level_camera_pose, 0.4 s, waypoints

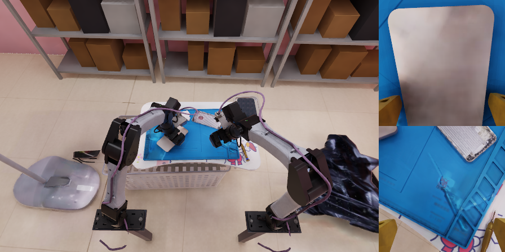R 139 830 484, -22 90 38, 87 0 49, 94. L -101 934 542, 11 99 10, 74 -2 -67, 86. Camera 956, -1 84 54, 100 2 0
R535707371478590538587500549094 L475733386511599510574498433086

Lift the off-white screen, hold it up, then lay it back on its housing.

L475733386511599510574499433078
